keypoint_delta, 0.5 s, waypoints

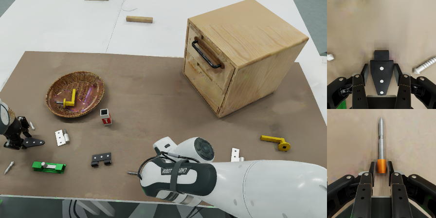R -55 844 278, -49 87 8, 16 0 99, 22. L -592 850 424, 0 100 -2, 2 2 100, 52. Camera 862, 0 82 57, 100 0 0

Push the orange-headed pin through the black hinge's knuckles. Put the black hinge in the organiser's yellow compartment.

R499501500500500505499499496 L502502501503501505501501496
